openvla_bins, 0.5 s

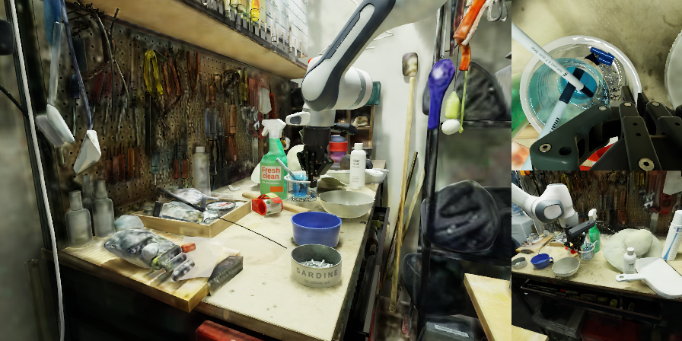R 165 36 815, -2 96 27, 51 24 -83, 7. Camera 253, -2 -98 -17

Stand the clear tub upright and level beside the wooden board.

128 118 126 128 128 128 1
